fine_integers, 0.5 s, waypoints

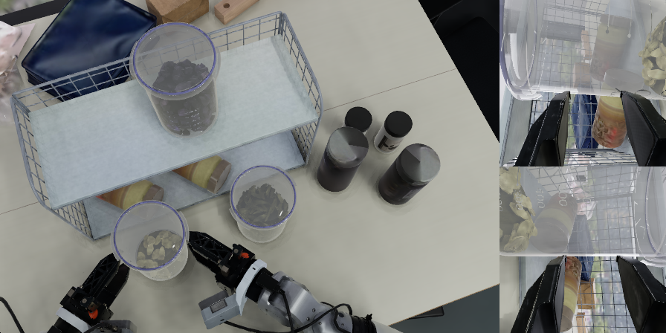R 292 39 119, 78 61 -13, 20 -4 98, 37. L 298 147 120, 65 -75 -14, -21 0 -98, 36. Camera 128 7 846, 32 -11 -94, -32 -95 0
29216,3949,11872,10430,17726,16748,3684,29812,14733,11999,-9057,19275,-17839,3577

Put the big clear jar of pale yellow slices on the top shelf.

28728,4804,12314,10071,17903,17000,3646,29445,14049,12568,-8614,19336,-18203,3559
